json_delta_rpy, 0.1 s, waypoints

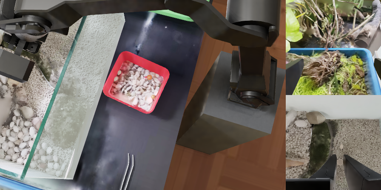R 429 -189 109, 41 -13 -90, -6 -99 12, 7. L 352 228 299, 79 -1 -61, 0 -100 1, 86. Camera 148 -2 762, 6 -20 -98, -95 -30 0

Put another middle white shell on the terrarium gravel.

{"right": {"position": {"x": 3.8, "y": -2.7, "z": -17.4}, "rotation": {"roll": -0.7, "pitch": 0.8, "yaw": -0.2}, "grip": 0.04}, "left": {"position": {"x": 0.0, "y": 0.0, "z": 0.1}}}
